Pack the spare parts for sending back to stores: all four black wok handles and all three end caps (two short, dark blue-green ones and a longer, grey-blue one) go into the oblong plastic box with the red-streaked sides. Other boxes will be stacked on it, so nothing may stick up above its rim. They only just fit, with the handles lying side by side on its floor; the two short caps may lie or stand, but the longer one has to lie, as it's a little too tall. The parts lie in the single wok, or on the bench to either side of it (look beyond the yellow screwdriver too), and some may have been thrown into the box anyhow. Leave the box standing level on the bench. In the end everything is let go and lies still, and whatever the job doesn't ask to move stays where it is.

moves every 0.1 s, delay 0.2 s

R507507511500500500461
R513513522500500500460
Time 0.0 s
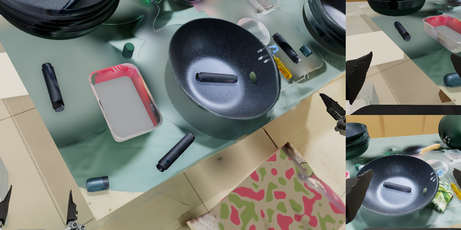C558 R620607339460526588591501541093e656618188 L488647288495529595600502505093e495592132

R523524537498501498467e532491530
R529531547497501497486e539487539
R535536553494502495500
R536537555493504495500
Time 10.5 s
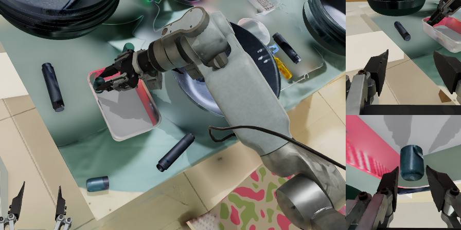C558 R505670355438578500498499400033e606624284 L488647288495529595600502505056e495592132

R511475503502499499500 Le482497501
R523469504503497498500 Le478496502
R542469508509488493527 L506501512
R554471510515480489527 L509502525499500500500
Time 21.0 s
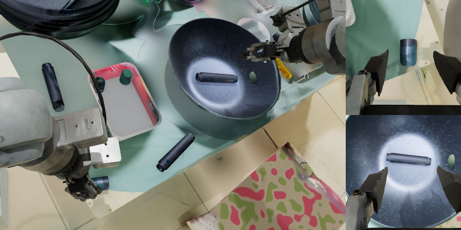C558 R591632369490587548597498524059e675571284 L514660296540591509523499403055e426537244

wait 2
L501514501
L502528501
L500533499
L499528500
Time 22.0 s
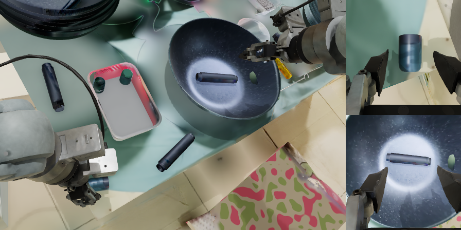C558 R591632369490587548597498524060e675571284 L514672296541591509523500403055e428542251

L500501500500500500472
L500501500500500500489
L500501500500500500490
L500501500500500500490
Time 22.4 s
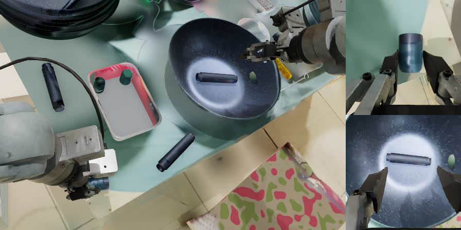C558 R591632369490587548597498524060e675571284 L514674296541591510523500403030e428543251

L500486501
L500472503
L502464527503498501490
L504465549504495501490
L504474567507493502490
L502485574509490503490
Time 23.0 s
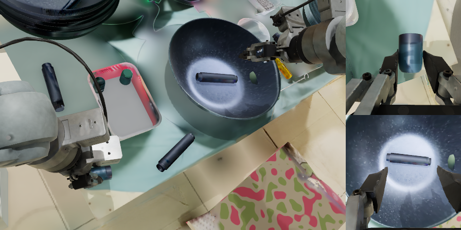C558 R591632369490587548597498524060e675571284 L515664302540591511526501403030e428539250

L502495574509489504490
L503499573509489504490
L503502572507491503490e522513533
L502504571506492502490
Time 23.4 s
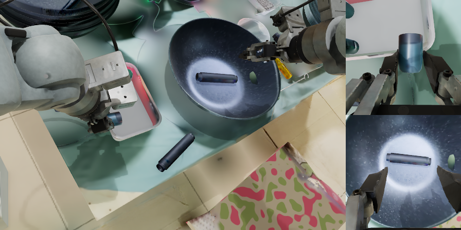C558 R591632369490587548597498524060e675571284 L516658328534591525537512408030e434537259

L500504559504494501490
L500504545502497501490
L499502524
L498500509
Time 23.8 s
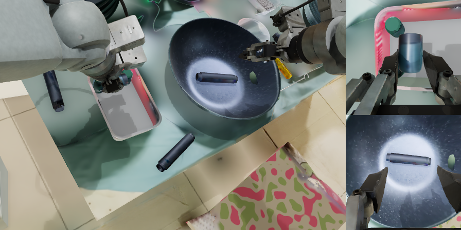C558 R591632369490587548597498524060e675571284 L517660356528589536546520413030e443542272

hold
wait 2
L500508502
L500515504
L499518504
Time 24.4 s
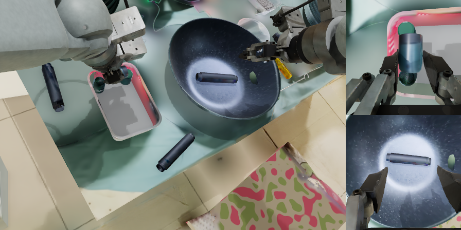C558 R591632369490587548597498524060e675571284 L517660360527589537547521414030e446543275

L498515504
L498514504
L498513503e508501507
L498513502e508500506
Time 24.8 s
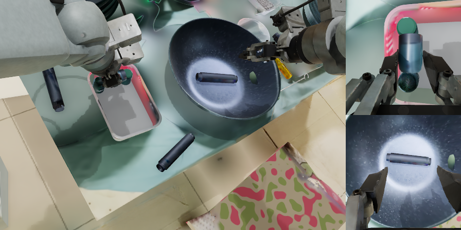C558 R591632369490587548597498524060e675571284 L517666362528589536547521414030e447547277

L497511503
L498508503
L499508501
L499504501
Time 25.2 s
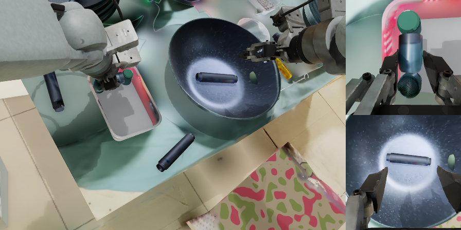C558 R591632369490587548597498524060e675571284 L516671363528589536547521414030e449548279

L500502501
hold
hold
hold
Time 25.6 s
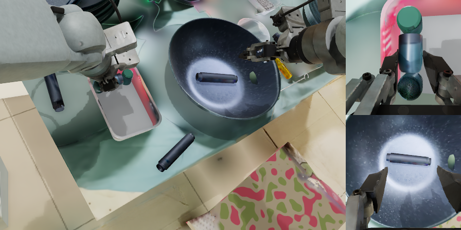C558 R591632369490587548597498524060e675571284 L516672363527589536547521414030e450549279

hold
L500500500500500500514
L500500500500500500505
hold
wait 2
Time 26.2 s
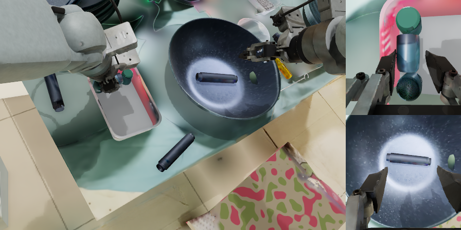C558 R591632369490587548597498524060e675571284 L516672363527589536547521414036e450549279

hold
L500494499
L501488498
L504476494
L507468491
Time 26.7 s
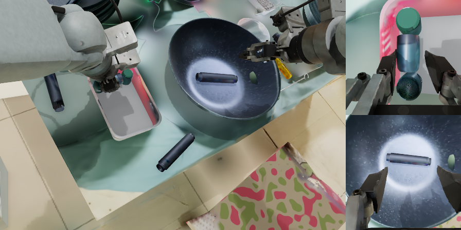C558 R591632369490587548597498524060e675571284 L516671363527589536546521414035e449548279

L525472477499497498518
L539482462497494497518
L550493449494491495514
L550495450493488494505e507500506
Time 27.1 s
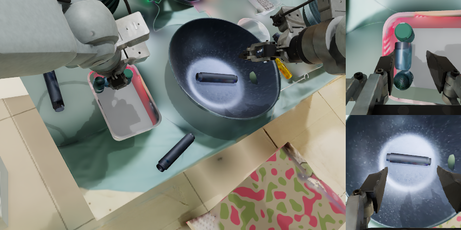C558 R591632369490587548597498524060e675571284 L521662357526589537551520416043e447543276

L549499449492487494500e513500510
L548498451493487495500
L547499453494490495500
L546501453495492496500
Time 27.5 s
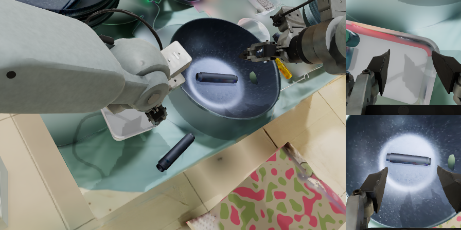C558 R591632369490587548597498524060e675571284 L540660339526590534568508427052e450544279

L536501463497496498500e520504514
L529500470498499498500e518501512
L513499486
L504499495
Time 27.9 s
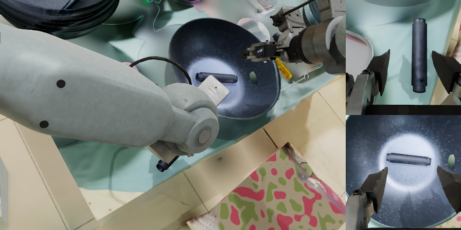C558 R591632369490587548597498524060e675571284 L555661325527591532575501434052e456547284

hold
hold
L501513500
L501527500
L500532498
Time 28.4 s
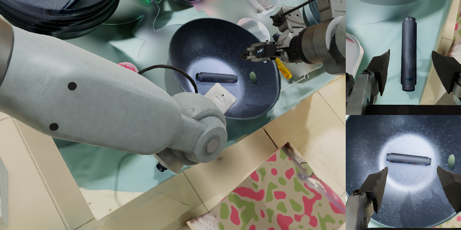C558 R591632369490587548597498524060e675571284 L558661322527591532576500435052e458548285

L499528499
L500518500
L499513500
L500505501500500500463e499508499
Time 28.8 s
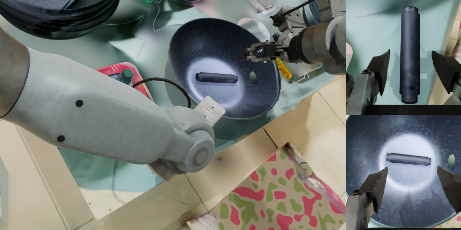C558 R591632369490587548597498524060e675571284 L558672321527591531576500435052e460554287

L500503500500500500463e498507499
L500500500500500500472
L500499500500500500490
L500499500500500500490
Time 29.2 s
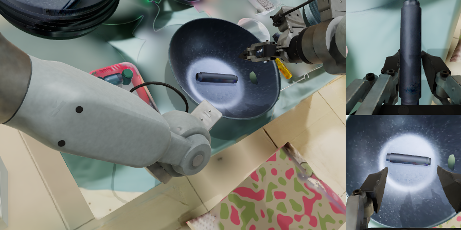C558 R591632369490587548597498524060e675571284 L558674321527591531576500435026e460557287

L500500500500500500490
L499487501
L499475501500499500490
L488463509501488502490
L477461513501478503490
L473469517502472504490e494497496
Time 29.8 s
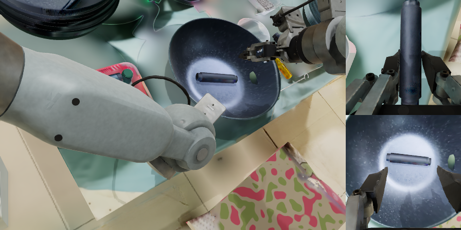C558 R591632369490587548597498524060e675571284 L556668322525591532579501438026e459554286

L471480518501469504490e501507501
L472490515500468504490
L472493518501468505490
L472496517501468505490
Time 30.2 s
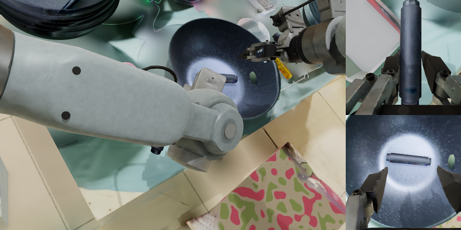C558 R591632369490587548597498524060e675571284 L545658328506592539595506470026e458552285

L470498519501467505490
L465502522501468505490
L462505524501470504490
L467511520501479503490
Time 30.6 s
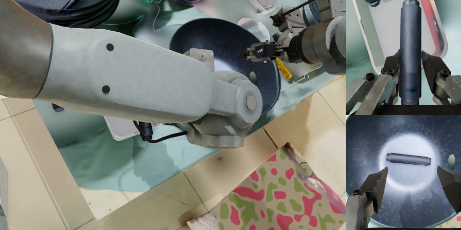C558 R591632369490587548597498524060e675571284 L530656335478591535596514523026e464555289

L476515516501489502490
L487511507500496501490
L495504503
hold
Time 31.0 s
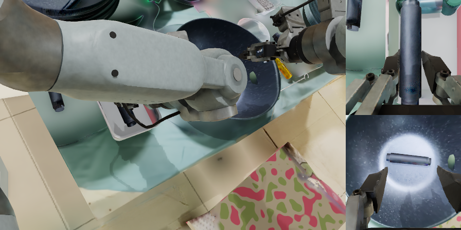C558 R591632369490587548597498524060e675571284 L518660342466590529587518546026e466558290

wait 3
L499509500
L497519499
L494526497
L495525497
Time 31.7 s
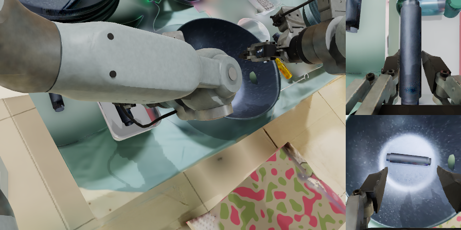C558 R591632369490587548597498524060e675571284 L517662343467590529587517546026e466560290

L496519498
L498514498
L499509499
L499506499
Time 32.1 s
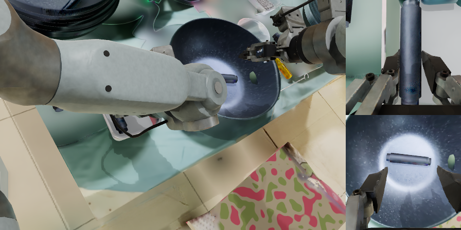C558 R591632369490587548597498524060e675571284 L516671342466590529587518546026e466564290

L499503499
hold
hold
hold
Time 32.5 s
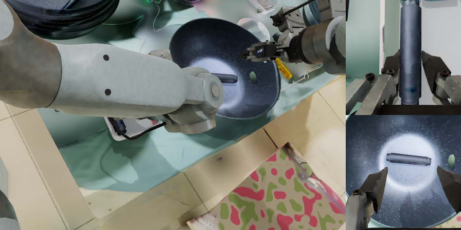C558 R591632369490587548597498524060e675571284 L515673342466590529587518546026e466565290

L500501499500500500514
hold
hold
L500500500500500500495
L500500500500500500492
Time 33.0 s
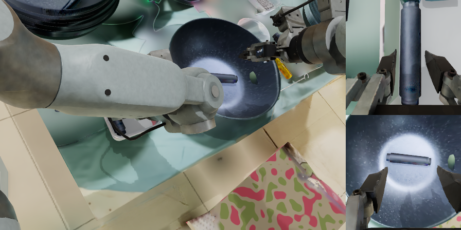C558 R591632369490587548597498524060e675571284 L515673342466590529587518547036e466565290

L500500500500500500493
hold
hold
hold
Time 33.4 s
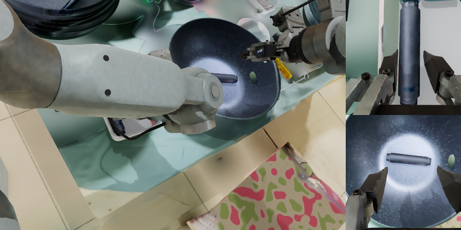C558 R591632369490587548597498524060e675571284 L515673342466590529587518547031e466565290

hold
L501493500
L502486501
L497472505
L491462508501501499500
L466470515503503495523
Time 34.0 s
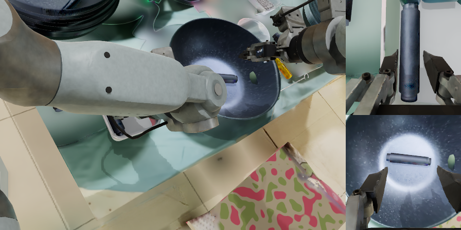C558 R591632369490587548597498524060e675571284 L515670342466590529587518546030e464563289

L444484519504505492523
L430495518504504491517
L436498517504505491506e442507445
L449500513503503494500e461511458
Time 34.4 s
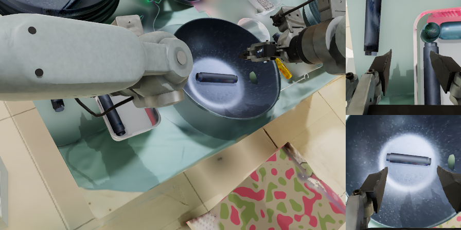C558 R591632369490587548597498524060e675571284 L499660348475591534590509542049e449557278

L461502509502500496500
L483500506
L492499503
hold
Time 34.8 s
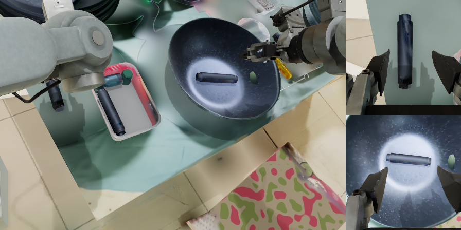C558 R591632369490587548597498524060e675571284 L481661353484591539592500539052e434558263

hold
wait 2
L501513501
L501528501499500500500
L499533498
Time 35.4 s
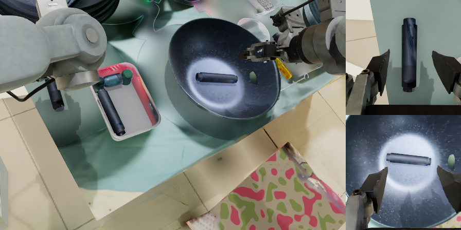C558 R591632369490587548597498524060e675571284 L480661353484591539592499539052e434559263

L497529498
L498519500
L498513498e501512500
L498506500500500500463e500508498
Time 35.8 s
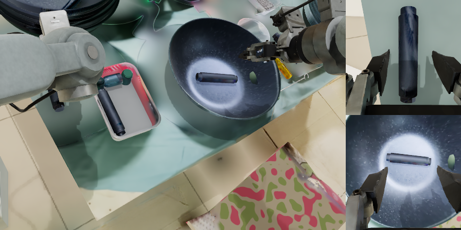C558 R591632369490587548597498524060e675571284 L481672353484591538592500539052e435563265

L498503499500499500463
L498500500500499501471
L498500500500500501489
L500501500500500500490
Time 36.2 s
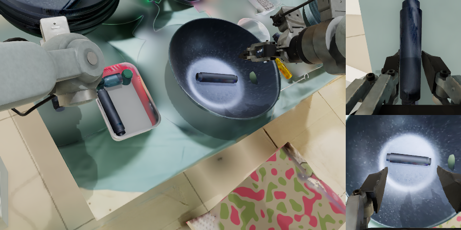C558 R591632369490587548597498524060e675571284 L480674353484591538592500539026e436566265

L499501500500500500490
L499500500500500500490
L499500500
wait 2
L501487499
L502475499
L524465497501499500490
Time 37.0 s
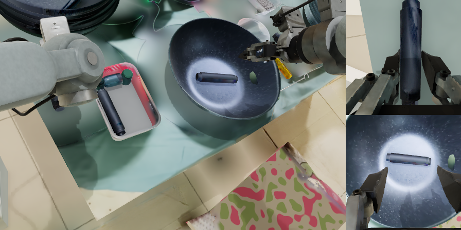C558 R591632369490587548597498524060e675571284 L480674353484591538592500539026e436565265

L544463493501498500490
L564471488500499499490e520504523
L566479487501497499490e527509528
L568492484500497499490
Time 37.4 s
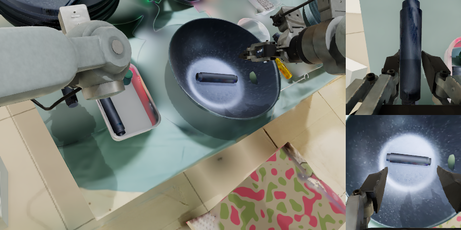C558 R591632369490587548597498524060e675571284 L490662351481591537591501542026e439562269

L566497484500498499490
L549504489
L534510492
L514508496
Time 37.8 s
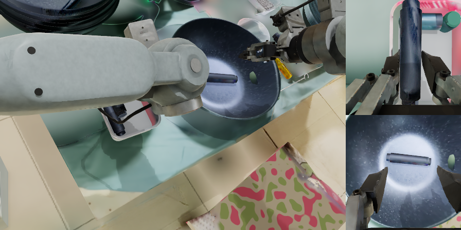C558 R591632369490587548597498524060e675571284 L513658346480591537589500546026e450565279

L504503499e506496504
Le502494502
hold
hold
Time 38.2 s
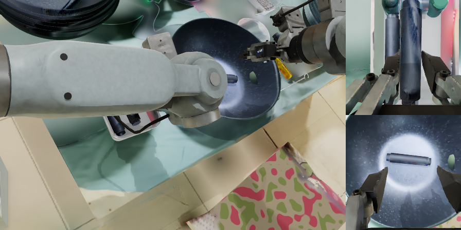C558 R591632369490587548597498524060e675571284 L522661344481591537589500546026e456567283

hold
L504509501
L506519502
L503526499
L499525499
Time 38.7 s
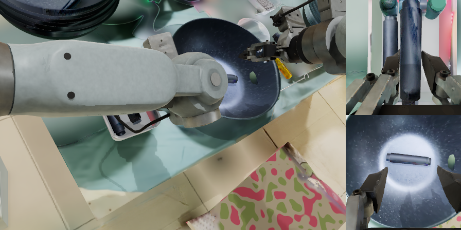C558 R591632369490587548597498524060e675571284 L523662345481591538589499546026e457567284

L498519499e506501503
L499515499e505498503
L496508499
L494505498
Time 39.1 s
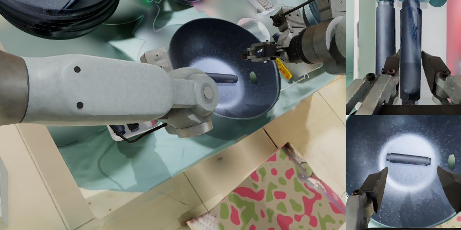C558 R591632369490587548597498524060e675571284 L523671344481591537589500546026e459570285

L496503497
L499502498
hold
hold
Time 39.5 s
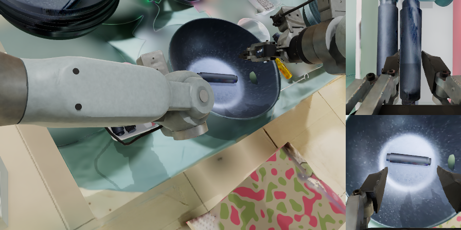C558 R591632369490587548597498524060e675571284 L522673344481591537589500546026e459570285

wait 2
R511500508500500500475 L500501499499500500514
R521500517500499500475 L499500499
R541501532501499498481 L499494500
R552502540502497497493 L500488500500500500495
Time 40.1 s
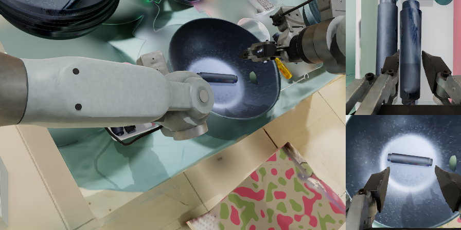C558 R591632370488587548597499526048e675567283 L522673344481591537589500546031e458570285

R561505545504495495500 L498475500500500500492
R564507546504494494500 L497466499500500500493
R562511544504492494500e497481500 L477463496501500500540
R561510545505491494500 L459466491501501500540
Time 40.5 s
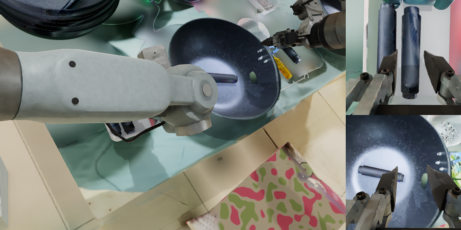C558 R605633384486586550594496533035e677550281 L521669343481591536589501546032e458568285

R560514544505491495500 L446471486500500500540
R558517544505491495500 L447473485500500500535
R558525542504492495500 L446476484500500500523
R557529541504493495500 L446477485500501500513
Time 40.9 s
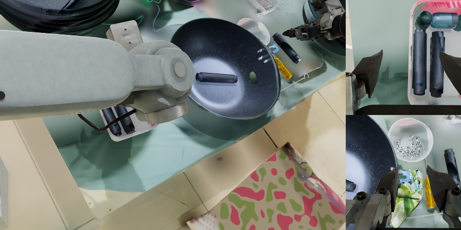C558 R629637404483582554586485549035e675546284 L504654340480591537588500547075e442558272

R553538535503495495500 L447478485
R547545530502496496500 L448479486
R532543518501498497500 L460484489
R522537509 L470488492e486503468
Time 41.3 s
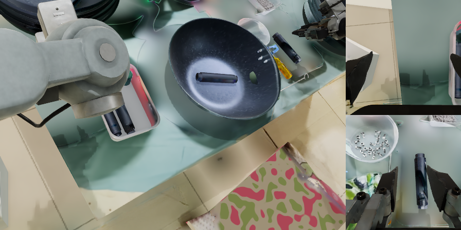C558 R646649419480580557579479558035e667552293 L481645334481591537589500546092e427553253

R510520503 L487494496e493504484
R504507501 L496498499
R502498502
R500498501
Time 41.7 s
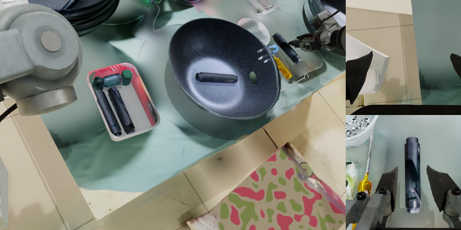C558 R653662422482580557578476558035e661561298 L471641331480591537589500546092e422553241

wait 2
R503513503
R506527506
R508533503
R509527502
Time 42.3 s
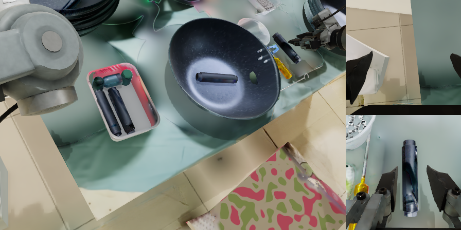C558 R653664424481580558578476558035e659563299 L471641331480591537589500546092e422553241

R508516503
R506513501
R504507501
R502505500
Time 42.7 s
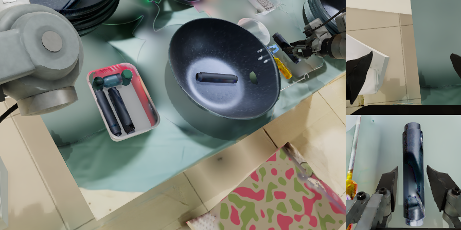C558 R655673425481580557578476558035e653572302 L471641331481591537589500546092e422553241

R501502500500499500480
R501502499500499500480
R502502499500500499485
R501502499500500499490
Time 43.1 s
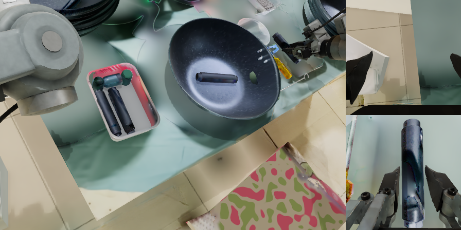C558 R655674426481580557578476559028e651574303 L471641331481591537589500546092e422553241

R501502499499500500490
R501501499499500500490
R501502499
hold
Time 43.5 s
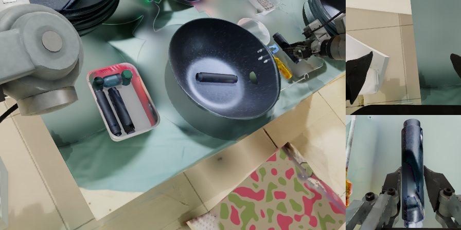C558 R655674426481580557577476559026e651574303 L471641331481591537589500546092e422553241

hold
hold
R498488498
R497475497
R489454496
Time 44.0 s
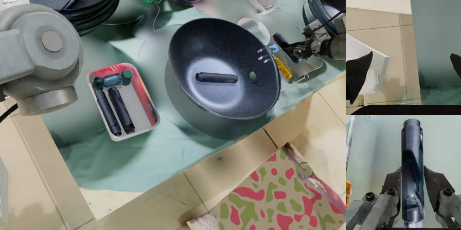C558 R656674425482580557578476558026e652572302 L471641331481591537589500546092e422553241

R481441494
R465441486501500502490
R453448479500500503490e532469471
R442461471499499504490e528481472
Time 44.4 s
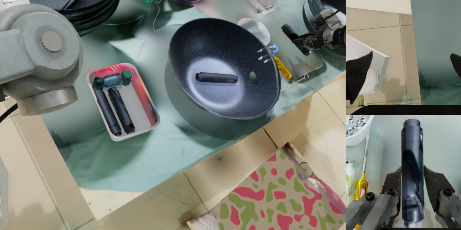C558 R654660423483581556578476558026e661560298 L471641331481591537589500546092e422553241

R437464471500500505490
R434472468500500504490
R434477467500500504490
R434483465499500504490
